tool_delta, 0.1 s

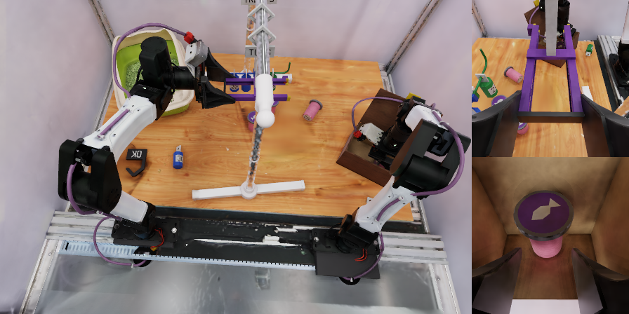R 535 864 425, 7 100 -4, 52 0 86, 56. L -5 588 503, 100 0 -1, -1 -1 -100, 64. Camera 921, 1 89 46, 100 -1 0

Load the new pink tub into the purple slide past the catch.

R498493486503499500500 L500500500500500500484
